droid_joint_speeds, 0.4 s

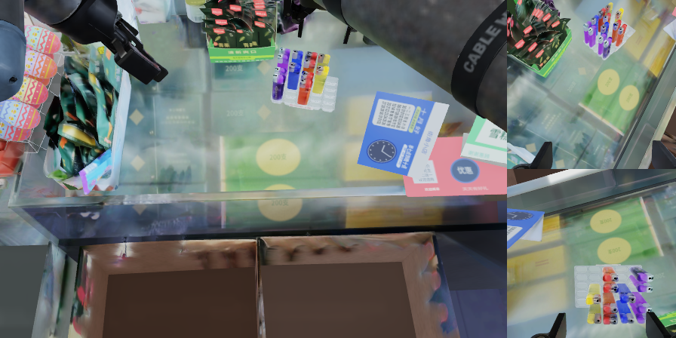R joints -64 -111 -87 -73 90 219, 616 -152 189, -1 -1 -100, 23 97 -1, 73. L joints -83 -88 -112 -58 66 62, 525 122 249, 24 -39 -89, -85 -52 0, 88. Camera 75 -6 751, 46 -3 -89, -4 -100 1

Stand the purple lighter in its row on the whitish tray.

[-0.03, 0.00, 0.00, 0.00, 0.02, -0.03, 0.00, 0.00, 0.00, 0.00, 0.00, 0.00, 0.00, 0.00]
